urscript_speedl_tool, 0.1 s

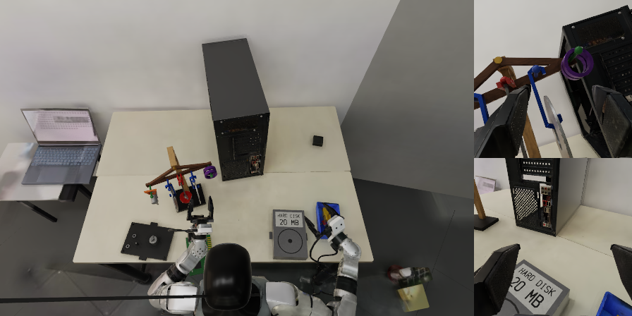R 256 962 365, -53 8 85, 85 -4 53, 81. L -144 881 387, 7 -57 82, 93 33 15, 55. Camera 1147, -2 85 53, 100 3 0

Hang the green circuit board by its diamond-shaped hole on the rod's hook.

speedl(in_tool([0.000, 0.000, 0.000, 0.00, 0.00, 0.00]), a=5) # right
rq_move(0) # right
speedl(in_tool([-0.049, -0.075, -0.140, -0.14, -0.25, -0.70]), a=5) # left
rq_move(82) # left
